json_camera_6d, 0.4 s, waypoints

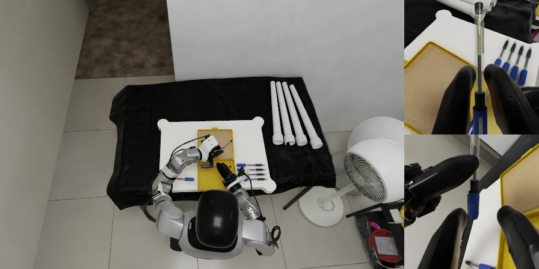R 81 133 1058, -50 -76 42, 48 16 86, 28. L 77 67 1057, 77 -11 63, 49 74 -46, 7. Camera 1155, 2 -48 -88
{"right": {"position": [0.081, 0.133, 1.058], "rotation": [0.721, -0.629, -0.291, 0.485, 0.157, 0.860], "gripper": 0.028}, "left": {"position": [0.077, 0.067, 1.057], "rotation": [0.417, -0.661, -0.624, 0.487, 0.742, -0.461], "gripper": 0.007}}

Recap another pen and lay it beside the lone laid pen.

{"right": {"position": [0.075, 0.134, 1.057], "rotation": [0.719, -0.635, -0.280, 0.475, 0.155, 0.866], "gripper": 0.029}, "left": {"position": [0.079, 0.067, 1.055], "rotation": [0.414, -0.658, -0.629, 0.475, 0.746, -0.467], "gripper": 0.000}}
